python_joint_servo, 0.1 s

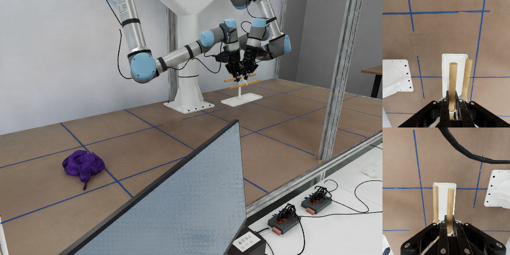R joints 33 -41 102 -97 117 163, 413 26 254, 0 26 -96, -100 1 0, 17. L joints -39 -127 -112 -86 -123 -158, 415 91 257, 0 -26 -97, 100 -2 0, 16. Camera 1514 -1150 599, -73 57 -37, 61 79 0
right.servo_j([0.574, -0.708, 1.782, -1.691, 2.042, 2.837])
right.gripper.move(0.017)
left.servo_j([-0.676, -2.223, -1.950, -1.496, -2.154, -2.763])
left.gripper.move(0.016)

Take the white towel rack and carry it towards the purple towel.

right.servo_j([0.575, -0.709, 1.780, -1.692, 2.042, 2.837])
right.gripper.move(0.000)
left.servo_j([-0.677, -2.221, -1.948, -1.499, -2.154, -2.764])
left.gripper.move(0.035)
